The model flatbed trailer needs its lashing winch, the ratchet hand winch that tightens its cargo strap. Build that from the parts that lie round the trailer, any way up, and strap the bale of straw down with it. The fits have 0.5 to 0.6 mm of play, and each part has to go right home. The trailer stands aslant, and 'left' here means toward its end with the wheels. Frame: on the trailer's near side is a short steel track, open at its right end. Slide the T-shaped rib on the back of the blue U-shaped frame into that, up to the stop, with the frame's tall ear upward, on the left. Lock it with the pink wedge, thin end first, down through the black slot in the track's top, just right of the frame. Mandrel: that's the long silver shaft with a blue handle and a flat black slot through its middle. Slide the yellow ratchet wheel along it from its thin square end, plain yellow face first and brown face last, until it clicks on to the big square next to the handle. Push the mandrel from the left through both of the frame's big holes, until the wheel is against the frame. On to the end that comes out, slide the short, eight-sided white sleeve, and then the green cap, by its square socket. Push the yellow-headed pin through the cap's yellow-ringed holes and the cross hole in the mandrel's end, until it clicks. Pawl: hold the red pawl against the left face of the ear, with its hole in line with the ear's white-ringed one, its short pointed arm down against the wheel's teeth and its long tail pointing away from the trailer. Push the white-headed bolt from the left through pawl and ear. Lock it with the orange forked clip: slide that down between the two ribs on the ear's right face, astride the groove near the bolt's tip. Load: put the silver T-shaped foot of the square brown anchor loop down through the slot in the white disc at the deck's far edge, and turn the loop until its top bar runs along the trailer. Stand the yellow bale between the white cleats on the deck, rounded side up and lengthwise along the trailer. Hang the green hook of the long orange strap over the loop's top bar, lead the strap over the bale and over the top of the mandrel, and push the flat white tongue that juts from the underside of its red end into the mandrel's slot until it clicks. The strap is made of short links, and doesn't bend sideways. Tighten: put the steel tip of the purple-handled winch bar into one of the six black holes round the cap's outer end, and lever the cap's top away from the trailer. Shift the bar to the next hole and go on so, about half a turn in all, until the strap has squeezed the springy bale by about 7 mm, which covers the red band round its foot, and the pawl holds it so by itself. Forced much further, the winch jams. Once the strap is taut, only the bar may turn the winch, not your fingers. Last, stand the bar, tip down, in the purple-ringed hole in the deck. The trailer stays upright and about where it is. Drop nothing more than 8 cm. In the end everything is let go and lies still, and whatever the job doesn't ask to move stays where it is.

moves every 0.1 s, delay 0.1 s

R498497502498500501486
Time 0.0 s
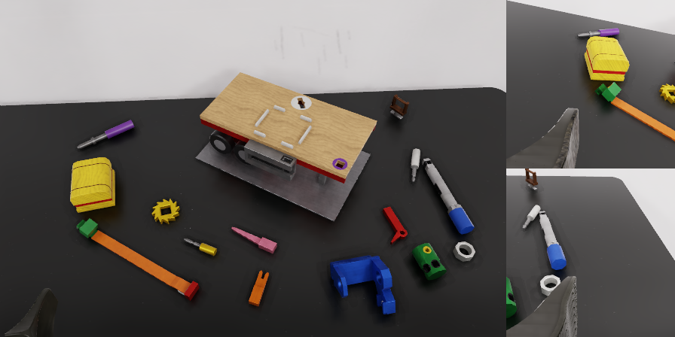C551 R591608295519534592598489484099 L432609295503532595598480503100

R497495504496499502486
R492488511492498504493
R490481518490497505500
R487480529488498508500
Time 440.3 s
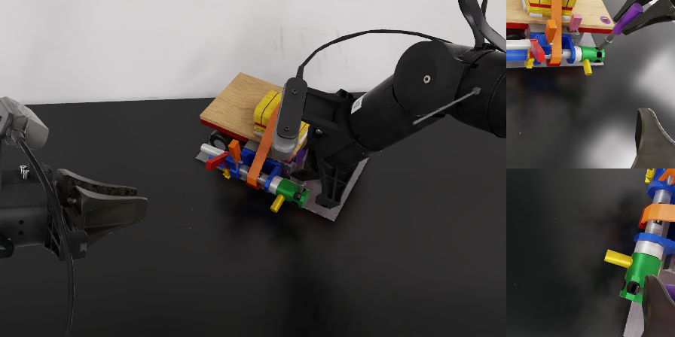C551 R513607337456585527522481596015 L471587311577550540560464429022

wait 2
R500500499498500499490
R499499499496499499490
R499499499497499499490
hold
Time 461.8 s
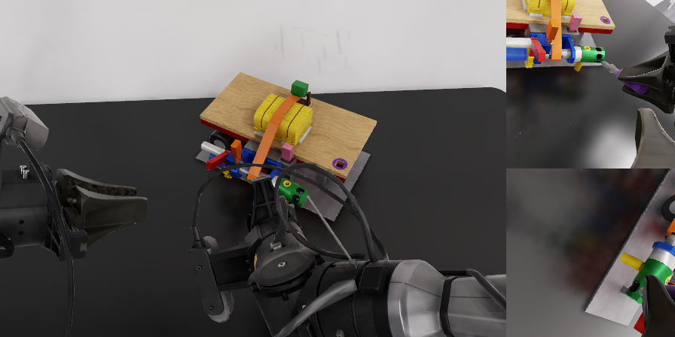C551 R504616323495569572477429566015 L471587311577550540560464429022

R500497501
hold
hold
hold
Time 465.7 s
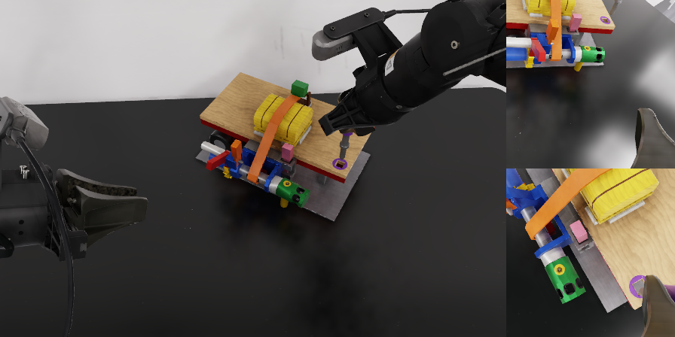C551 R530599349475587542586500550014 L471587311577550540560464429022

R501508505
R501507504
R501507504
R501507504
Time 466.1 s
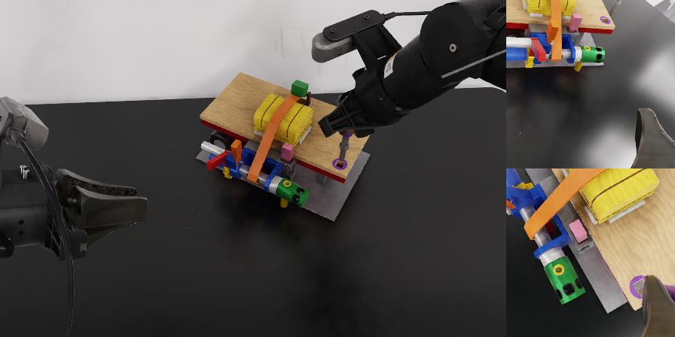C551 R530600349475587543586500550014 L471587311577550540560464429022

R501506504
R500504502
hold
hold
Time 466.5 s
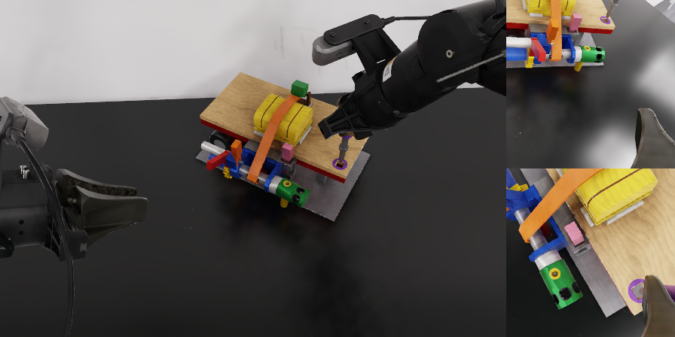C551 R530602350475587543587500549014 L471587311577550540560464429022

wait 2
R500501500
R500503500
R500505499
R500506499
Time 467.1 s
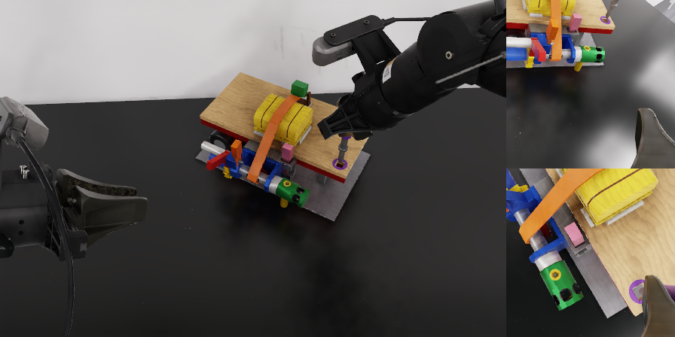C551 R530602350475587543587500549014 L471587311577550540560464429022

R500506499
R499505500
R499506500
R499507500
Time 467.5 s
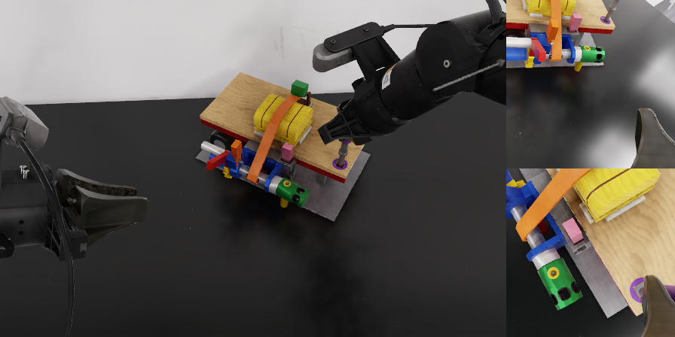C551 R530604350475587543587500549014 L471587311577550540560464429022

R499508500
R499509500
R499507500
R498507500
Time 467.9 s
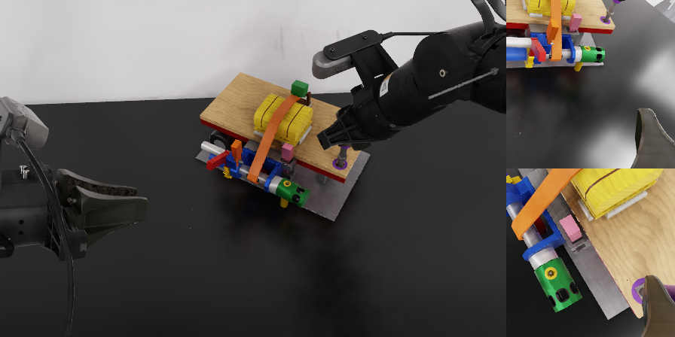C551 R530607350476587543588501548014 L471587311577550540560464429022

R498507500
R498506500
R498506499
R498506499
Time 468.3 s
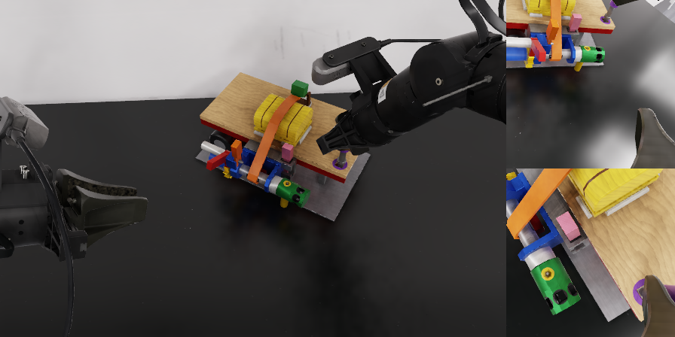C551 R530609350476587543588501548014 L471587311577550540560464429022

R498504499
R498503499
R498501499
R498500499
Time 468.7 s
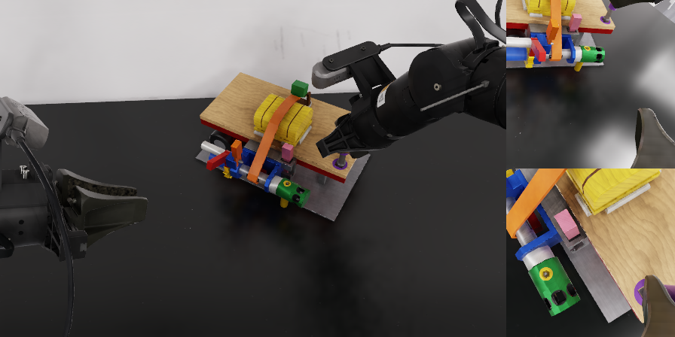C551 R530610350476587543588501548014 L471587311577550540560464429022

R498500499
R498500499
R498500499
R499500499500499500519
R499500500500499500519
R500500500500499500515
hold
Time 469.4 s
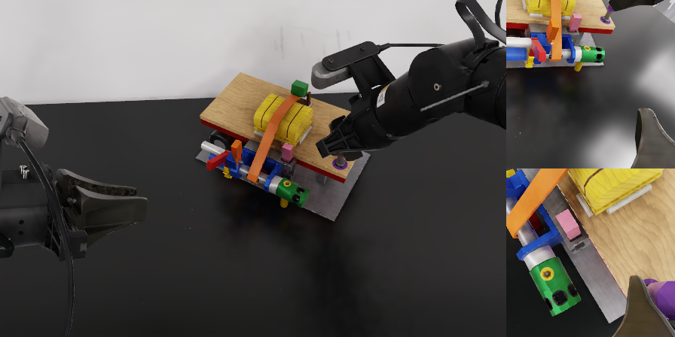C551 R530610350475587543587501549032 L471587311577550540560464429022

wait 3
R501498499
R503495497
R505487494500501500500
R508479490
